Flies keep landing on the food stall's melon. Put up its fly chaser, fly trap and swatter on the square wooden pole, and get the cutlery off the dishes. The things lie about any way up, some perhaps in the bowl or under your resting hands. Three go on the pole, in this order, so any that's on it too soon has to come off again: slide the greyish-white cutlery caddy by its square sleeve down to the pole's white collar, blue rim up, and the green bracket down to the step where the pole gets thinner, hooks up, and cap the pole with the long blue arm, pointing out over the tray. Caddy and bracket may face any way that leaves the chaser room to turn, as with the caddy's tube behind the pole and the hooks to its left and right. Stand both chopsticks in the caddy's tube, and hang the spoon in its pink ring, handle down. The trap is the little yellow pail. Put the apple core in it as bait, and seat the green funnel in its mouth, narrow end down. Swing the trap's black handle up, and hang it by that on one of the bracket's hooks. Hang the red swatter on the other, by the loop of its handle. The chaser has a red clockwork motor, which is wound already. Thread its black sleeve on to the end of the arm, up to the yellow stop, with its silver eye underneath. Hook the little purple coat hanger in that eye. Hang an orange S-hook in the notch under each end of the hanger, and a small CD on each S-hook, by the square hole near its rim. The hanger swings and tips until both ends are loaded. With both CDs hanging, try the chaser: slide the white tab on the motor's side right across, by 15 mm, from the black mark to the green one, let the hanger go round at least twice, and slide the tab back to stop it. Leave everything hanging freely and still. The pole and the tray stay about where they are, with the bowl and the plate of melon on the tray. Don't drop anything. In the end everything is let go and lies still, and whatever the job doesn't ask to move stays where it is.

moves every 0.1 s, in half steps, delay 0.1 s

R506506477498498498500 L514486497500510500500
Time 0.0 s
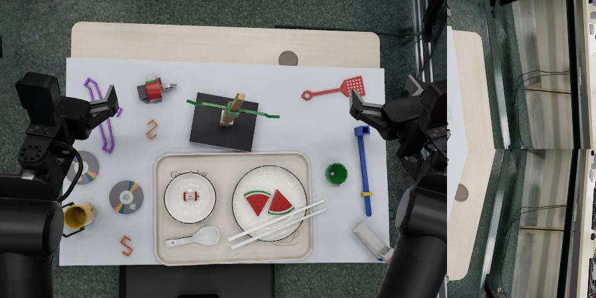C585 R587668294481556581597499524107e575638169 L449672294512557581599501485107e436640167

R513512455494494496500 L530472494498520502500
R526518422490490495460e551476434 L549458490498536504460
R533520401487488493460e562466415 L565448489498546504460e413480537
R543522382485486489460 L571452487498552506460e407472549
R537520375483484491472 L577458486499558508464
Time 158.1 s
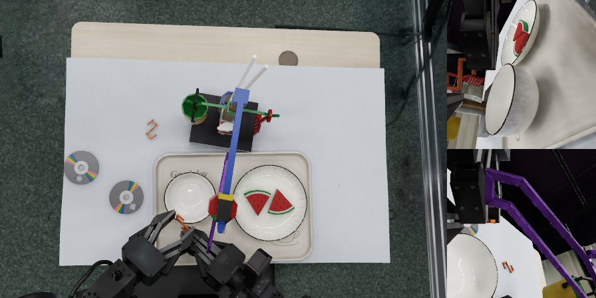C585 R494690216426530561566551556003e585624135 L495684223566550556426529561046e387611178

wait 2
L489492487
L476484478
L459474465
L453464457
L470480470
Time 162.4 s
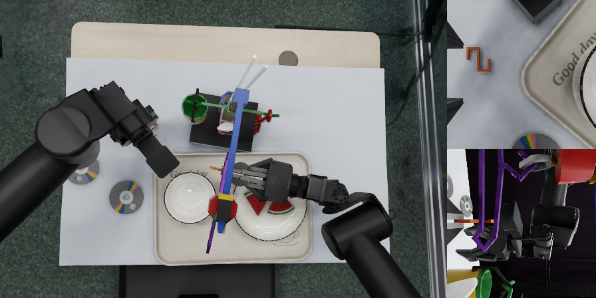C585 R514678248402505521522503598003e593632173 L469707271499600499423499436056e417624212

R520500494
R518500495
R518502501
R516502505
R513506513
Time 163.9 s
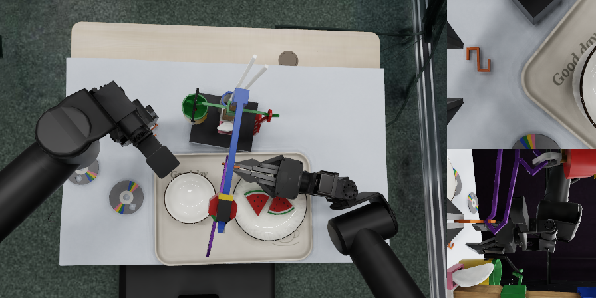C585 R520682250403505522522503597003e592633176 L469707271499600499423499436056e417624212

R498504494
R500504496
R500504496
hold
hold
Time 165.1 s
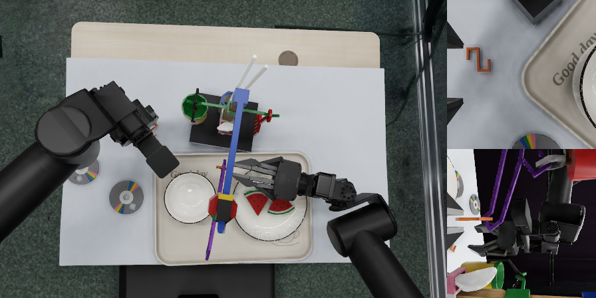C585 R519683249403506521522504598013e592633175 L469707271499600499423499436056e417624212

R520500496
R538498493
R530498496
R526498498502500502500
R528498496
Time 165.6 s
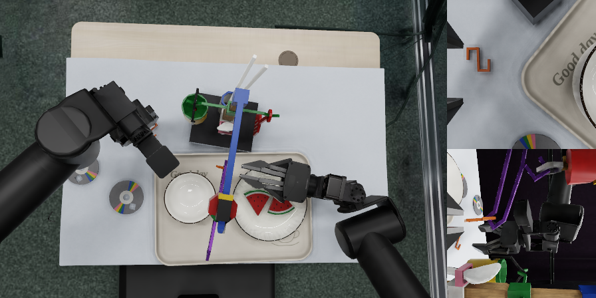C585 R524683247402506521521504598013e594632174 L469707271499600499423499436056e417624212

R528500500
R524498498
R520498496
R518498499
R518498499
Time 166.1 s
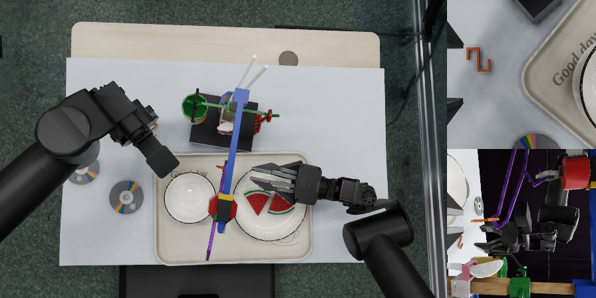C585 R530683246402505521521503598013e595631174 L469707271499600499423499436056e417624212

R518498499
R516500499
R510500499
R506500500
hold
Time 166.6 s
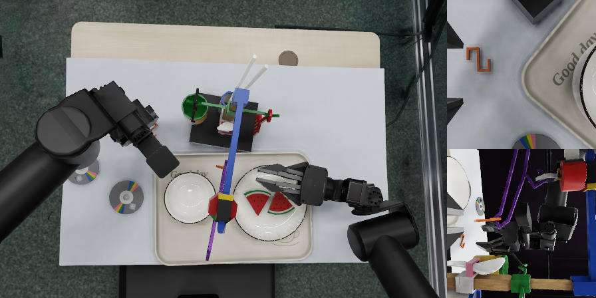C585 R532683246402506521521503598013e596630174 L469707271499600499423499436056e417624212

hold
hold
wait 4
L514528501
L528554500502500498500
L528554494
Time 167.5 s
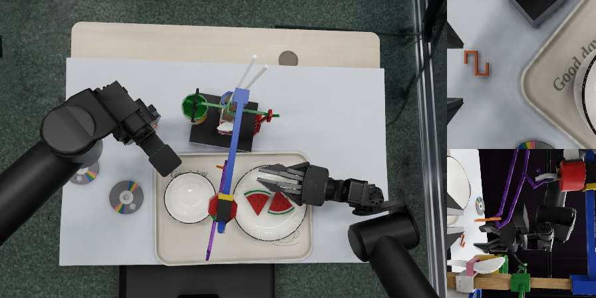C585 R533683246402505521522503598013e596630173 L471710272500600500423500436056e419625213

L516542495
L514536497
L508524497
L504512498
L500506500500502500460
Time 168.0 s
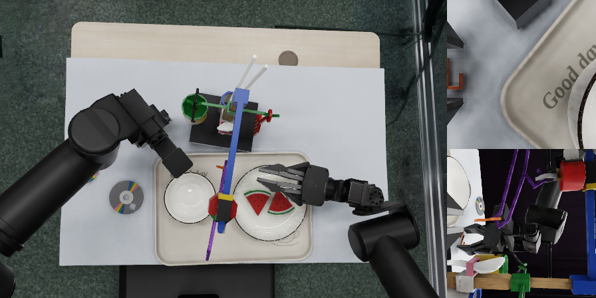C585 R533683246402505521522503598013e596630173 L476719271500600500423500436056e425627214

L500502500500502500460
L498502498500500502460
L498502498500500502466
L500502498500500500466
L498502498498500500466
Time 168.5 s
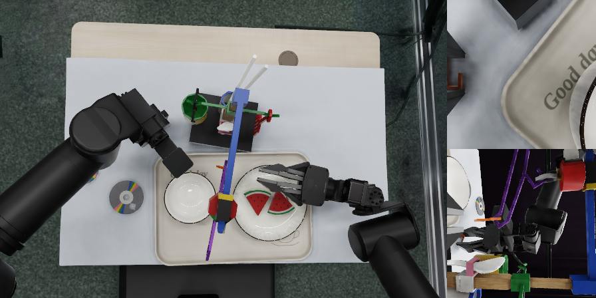C585 R533683246402505521522503598013e596630173 L476719272500600500423500437035e426627214

L498488498
L498474500
L498450502
L498434500
L500458500
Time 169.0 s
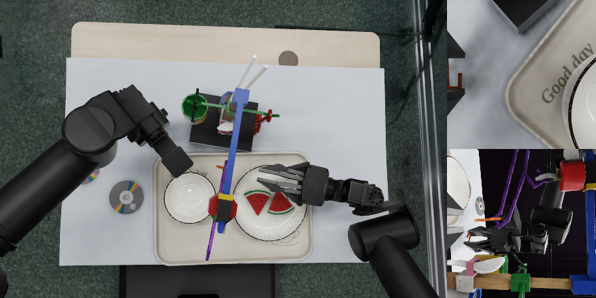C585 R533683246402505521522503598013e596630173 L476711271500600499422499437035e423626214

L500490500
L496504496
L496504498
L496502498
L498502498
L498502498
L498502498
L498502498
L498502498
L498502498
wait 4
R493500488508492497500 L507486481498504494490
R486502475514484495500 L513470463497508486490
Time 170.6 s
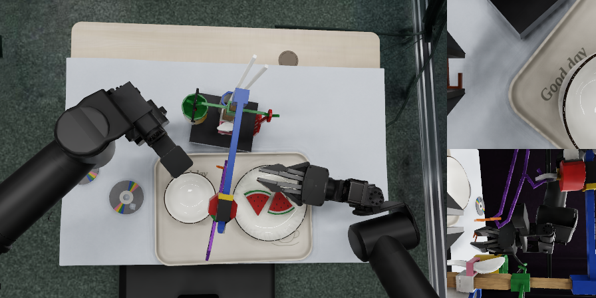C585 R533683245402506520520502598013e596630174 L476707271501600499422500437035e420625213

R475504462521472490500 L523454438492516475490
R470504450529462486500 L534446419490520469490
R468504446535458483500 L539450403489522463490
R468504442535456483500 L544456388485526457490
R467504440535454483500 L541472383485528457490
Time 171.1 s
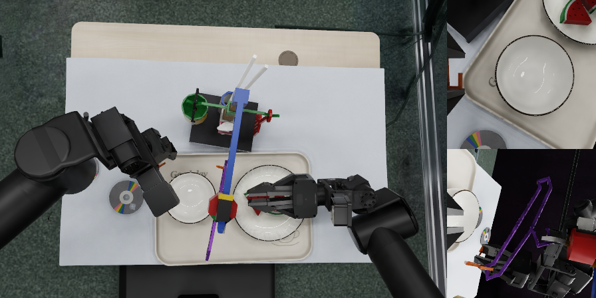C585 R527684232402516492489478597013e596631178 L484695251527595487415518450035e409624205

R467502440537454483500 L541482387485528457490
R467502440537454485500 L541492381483528459490
R469500442537454485500 L541498381485526459490
R472500452531462488500 L541500379483526457490
R477498460525468490500 L539500381483528459490
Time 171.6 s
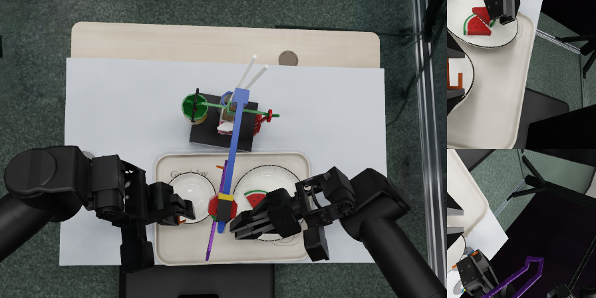C585 R520686216416539462447455572013e596630181 L496691221557575465418547467035e405624197

R484500469517478493500 L537496401485524465490
R486500479514484495500e493504490 L530494415488518471490
R493500488506492498500 L520494442490512481490
R492496499 L515494457493510486490
L509496481497506492490
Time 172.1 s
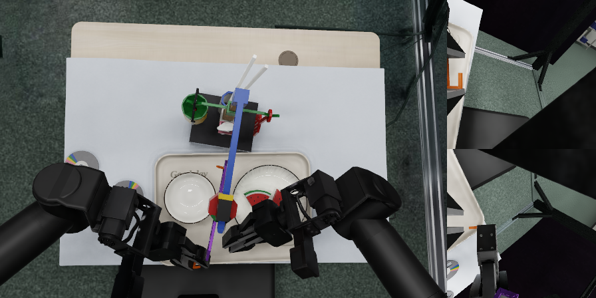C585 R517687210425548455434450557013e596630180 L504689199566553447428565474035e409628195

L504500494
hold
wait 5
R485510491502498500500
R473518484
R469518482
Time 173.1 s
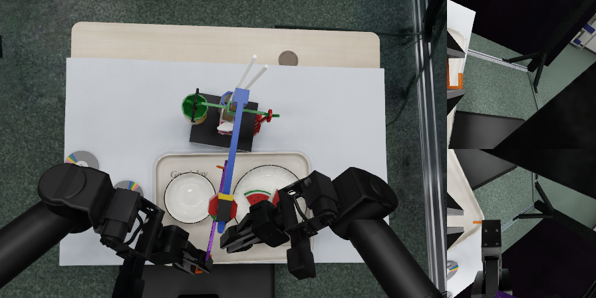C585 R515688209425548455434450556013e595631180 L504689198567551446429566475035e411629195

R483510489
R487508491
R485510489502500500500
R483510489
R487506493
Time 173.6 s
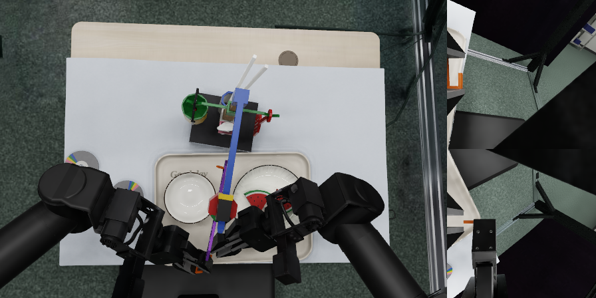C585 R510691207425549455434449555013e591633178 L504689198567551446429566475035e411629195

R489506493
R489508491
R489508491
R491506493
R496504496500500500486
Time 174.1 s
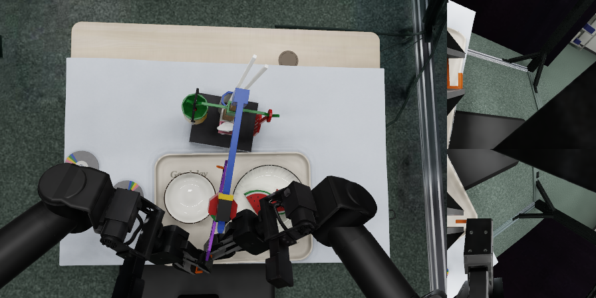C585 R507693205425549455434449555013e589634178 L504689198567551446429566475035e411629195

R498502498500500500486
R500500500500500500495
hold
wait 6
L500500500500500500514
L500500500500500500512
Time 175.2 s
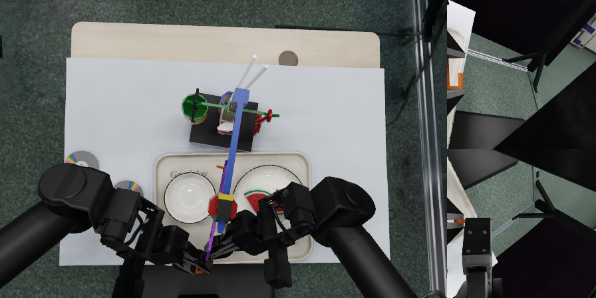C585 R507693205425549455434449555003e589634178 L504689198567551446429566475035e411629195

L500500500500500500510
hold
hold
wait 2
L487490509
L475482518
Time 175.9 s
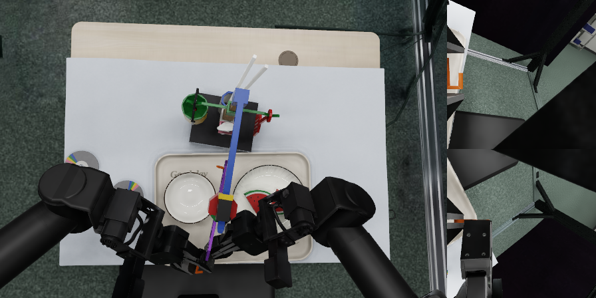C585 R507693205425549455434449555003e589634178 L504689198567551445429566475046e410628196

L460472533
L453464542
L468478531
L489494511
hold
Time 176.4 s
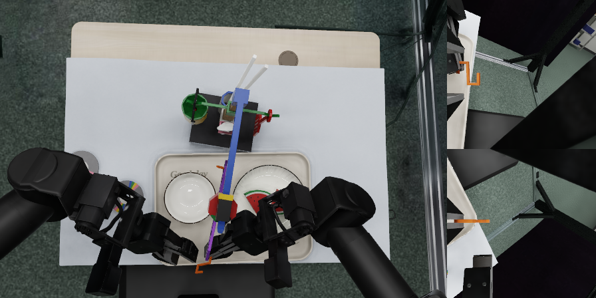C585 R507693205425549455434449555003e589634178 L496683204567551446429566475046e405624198

hold
hold
R498496502490506505497 L481508513503494508500
R498492504483514509497 L464516527507490515500
R498490504473522514497 L439528545512486527540
R496484504465530517497 L426532554515482533540
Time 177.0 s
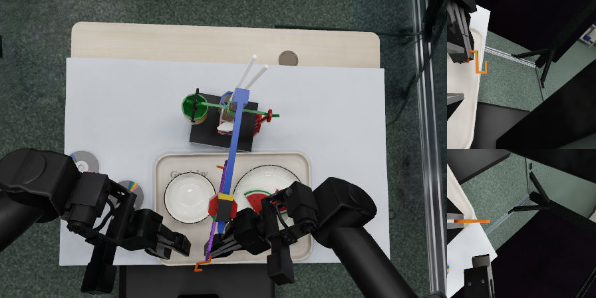C585 R507691206419541457441451564003e589634177 L491685208564559451425561474052e401621197

R498484502459534519497 L413536563515478539540
R498482504456536521497 L407540567517478541523
R498484504454536522497 L403540570517478541512
R496482502454536522497 L403538568517478541500
R496484500454536522497 L405538567517478541500
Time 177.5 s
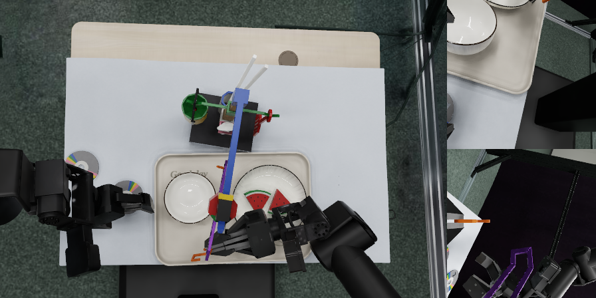C585 R506685209403510477475473593003e588634171 L467695226545585473413535465100e391613194

R496482500456536521497 L407538567517476541500
R496482502454538522497 L405538567517476541500
R498480504454538524497 L405538567517478541500
R498482500461532519497 L418532558515480535500
R496484500469526516497 L435526547512484527500
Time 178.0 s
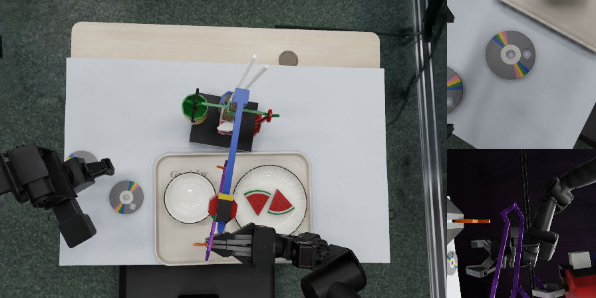C585 R506679212402487512511513599003e586633158 L442706243513599494413508451100e388610193

R500488502479518512497 L456520533508490519500
R498494500485512507497 L470514524505492514500
R500496500492506505497 L485506513502496506500
L496502502
hold
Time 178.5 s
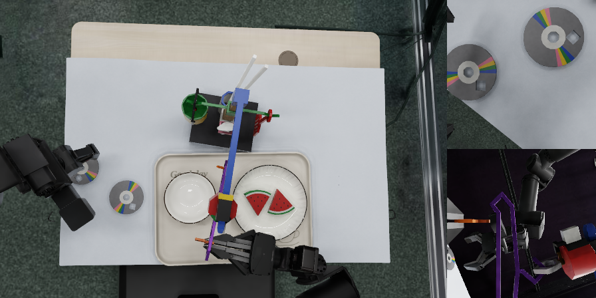C585 R506677213405483526521528594003e586631151 L433709250500600499417500444100e390611193

hold
R500490502500502500497
R500478506
R502476506500502498497
R504476504
R512486497
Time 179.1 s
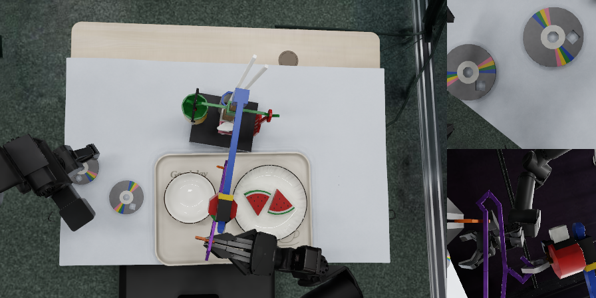C585 R506673214406483528522528593003e589630150 L433709250500600499417500445100e390611193

R518496495
R520498494
R518498497
R511498489
R505498482
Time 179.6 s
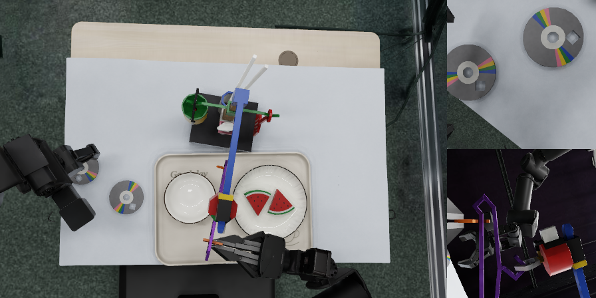C585 R509672213405483528522528593003e592628148 L433709250500600499417500444100e390611193

R500502478
R498504478
R499510484
R499514490
R500516498
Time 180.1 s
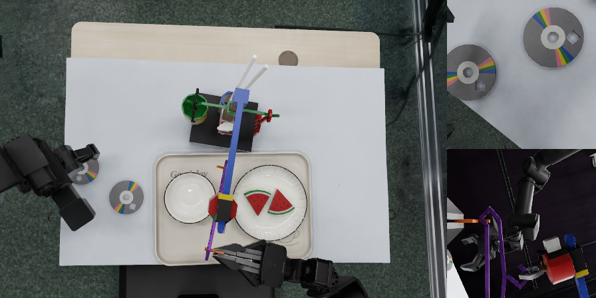C585 R510673209405483528522528593003e591627147 L433709250500600499417500444100e390611193

R500516504
R500512506
R500512506
R503512508
R501512508
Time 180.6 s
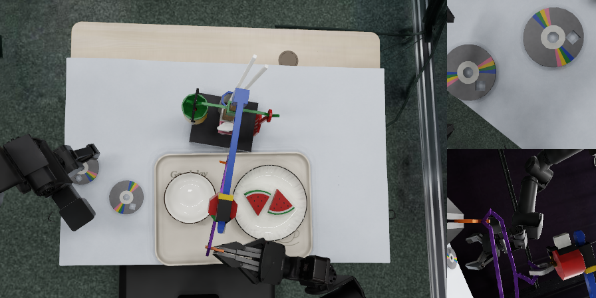C585 R510676209405483528522528593003e589629148 L433709250500600499417500444100e390611193

R500506504
hold
hold
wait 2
R500500500500500500514
R500500500500500500511
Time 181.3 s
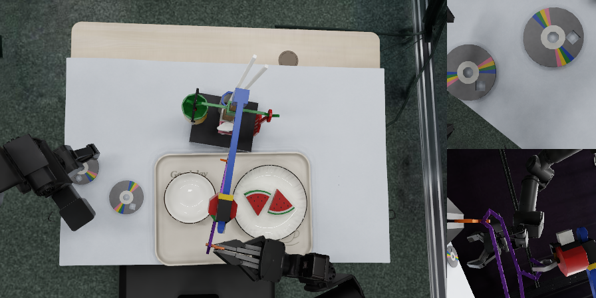C585 R510677210405483528522528593004e588630149 L433709250500600499417500444100e390611193

R500500500500500500508
hold
hold
hold
R518504495
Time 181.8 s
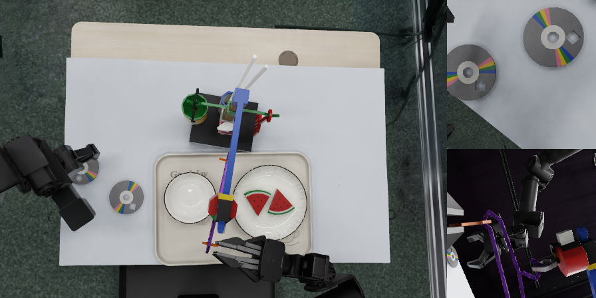C585 R510677210405483528522528593013e588630149 L433709250500600499417500444100e390611193

R535506489
R527508492
R523508492
R525506492
R527508492
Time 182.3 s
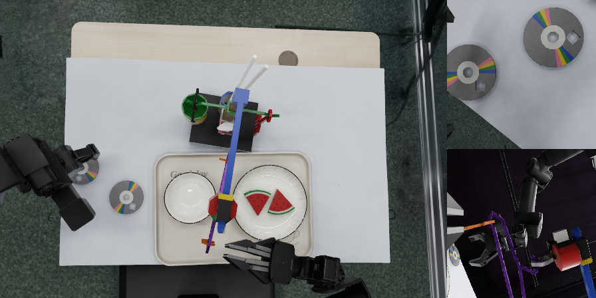C585 R516678208406482528522528593013e590629149 L433709250500600499417500444100e390611193

R521506492
R517504493
R518504495
R518504495
R516504495
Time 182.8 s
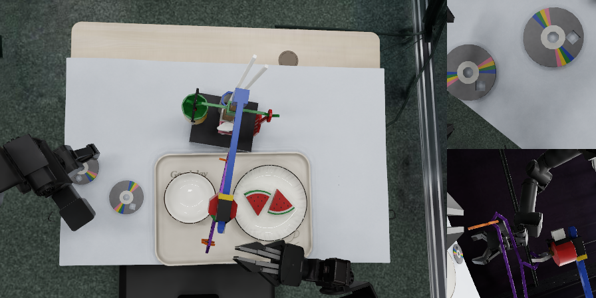C585 R521679207405483528522528593013e591628148 L433709250500600499417500444100e390611193

R514504495
R510504495
R506502498
hold
hold
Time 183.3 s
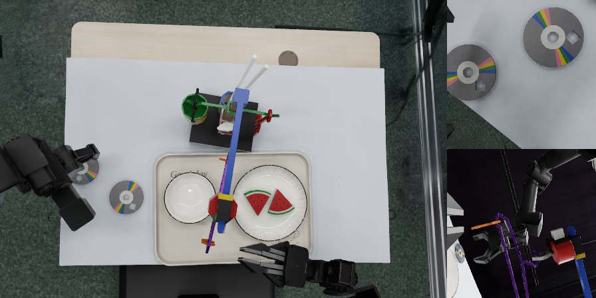C585 R523680206405483528522528593013e591628148 L433709250500600499417500444100e390612193

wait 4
L500530500
L500560500
L502550496
L500534498
L498530502
L500522498
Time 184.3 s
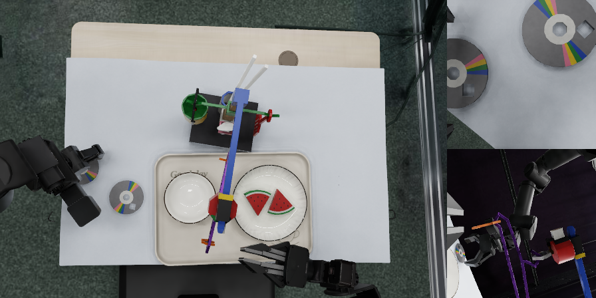C585 R523680206405483528522528593013e592628148 L433720250500600500417500444100e394616195

L500510498
hold
hold
L500500500500502500463
L500500500500502500463
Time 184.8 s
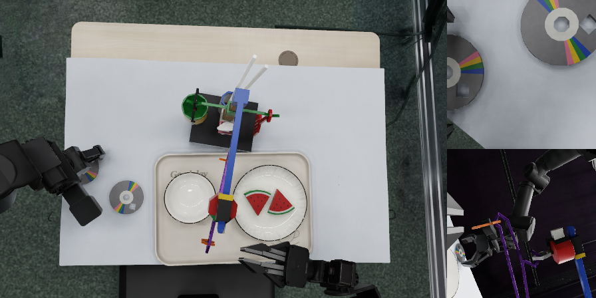C585 R523680206405483528522528593013e592628148 L433722250500600499417500444096e395617195

L500500500500500500472
L500502498500500500484
L500502498500500500484
L500502498500500500484
L500488498
L500474498
L498448500
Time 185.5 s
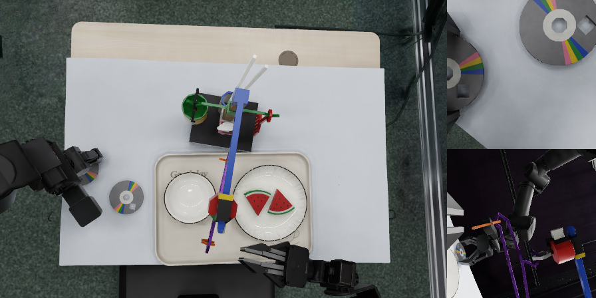C585 R523680206405483528522528593013e592628148 L433720250500600499417500445080e394616195

L498430502
L498454504
L500486502
hold
hold
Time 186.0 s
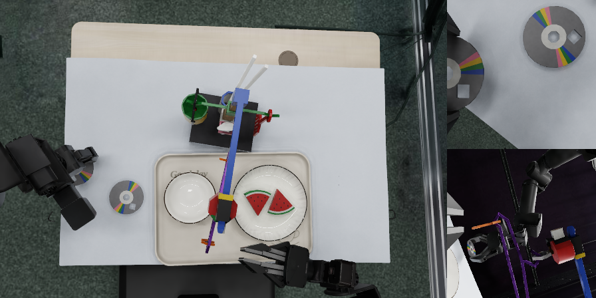C585 R523680206405483528522528593013e592628148 L433711250500600500417500445080e390612194

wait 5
L514494503494492496490
L530490504487484491490
L551484514483474483490
L561478515478468478490
L570474519476464474490
